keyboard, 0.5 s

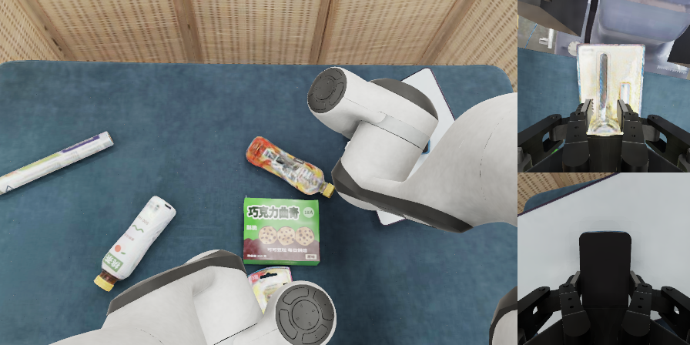R 298 719 368, 61 78 15, -5 22 -97, 50. L 54 795 20, 0 100 0, -98 0 -17, 31. Camera 863, 1 92 38, 100 -1 0

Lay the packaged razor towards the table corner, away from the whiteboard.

R> w1 x40
